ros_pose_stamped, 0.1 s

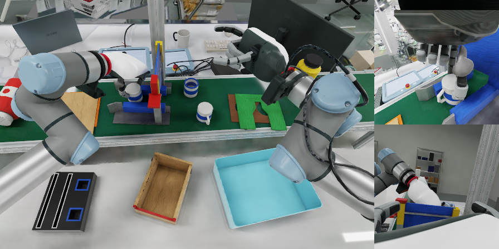R 707 -123 454, 10 98 15, 98 -12 15, 106, tips -28 55 215, -30 184 214, -33 93 138, -54 91 136, -77 93 132. L 725 151 254, 1 0 -100, 84 -55 1, 52, tips 5 91 203, 7 164 203, 21 107 130, 41 110 127, 63 116 119. Camera 182 11 825, 56 -6 -83, -4 -100 5
right_pose: {position: {x: 0.7070, y: -0.1227, z: 0.4543}, orientation: {x: -0.449, y: -0.473, z: -0.598, w: 0.466}}
right_gripper: {position: 0.1060}
right_thumb: {thumb_x: -0.0280, thumb_y: 0.0554, thumb_z: 0.2149}
right_index: {index_x: -0.0297, index_y: 0.1835, index_z: 0.2139}
right_middle: {middle_x: -0.0333, middle_y: 0.0930, middle_z: 0.1379}
right_ring: {ring_x: -0.0541, ring_y: 0.0908, ring_z: 0.1363}
right_little: {little_x: -0.0769, little_y: 0.0932, little_z: 0.1318}
left_pose: {position: {x: 0.7249, y: 0.1515, z: 0.2544}, orientation: {x: 0.880, y: 0.475, z: 0.003, w: 0.002}}
left_gripper: {position: 0.0525}
left_thumb: {thumb_x: 0.0049, thumb_y: 0.0910, thumb_z: 0.2032}
left_index: {index_x: 0.0065, index_y: 0.1640, index_z: 0.2028}
left_middle: {middle_x: 0.0207, middle_y: 0.1066, middle_z: 0.1302}
left_ring: {ring_x: 0.0412, ring_y: 0.1095, ring_z: 0.1266}
left_little: {little_x: 0.0626, little_y: 0.1156, little_z: 0.1189}

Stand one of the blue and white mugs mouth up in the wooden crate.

left_pose: {position: {x: 0.7259, y: 0.1514, z: 0.2796}, orientation: {x: 0.880, y: 0.475, z: 0.004, w: 0.003}}
left_gripper: {position: 0.0000}
